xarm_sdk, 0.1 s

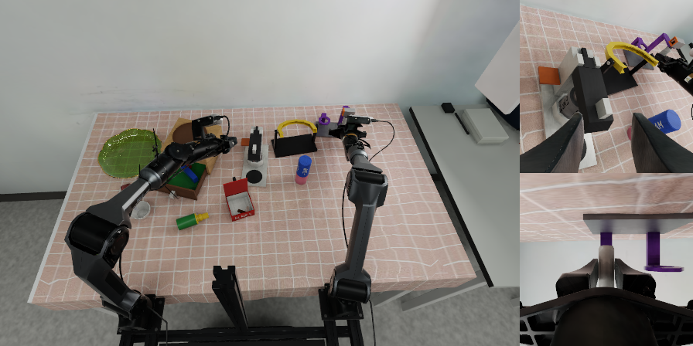R 644 -440 66, 90 -14 -41, 15 99 0, 20. L 436 17 243, 62 -61 -49, -34 -77 53, 33. Camera -158 -44 950, 55 -3 -83, -6 -100 0
right.set_servo_cartesian([643.6, -440.3, 65.8, 179.5, 65.8, 170.7])
right.set_gripper_position(165)
left.set_servo_cartesian([435.9, 16.9, 243.1, 132.8, -43.5, 12.7])
left.set_gripper_position(279)

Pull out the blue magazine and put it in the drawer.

right.set_servo_cartesian([646.6, -440.9, 66.1, 179.9, 66.0, 171.3])
right.set_gripper_position(67)
left.set_servo_cartesian([435.2, 17.1, 240.2, 132.5, -42.8, 12.8])
left.set_gripper_position(286)
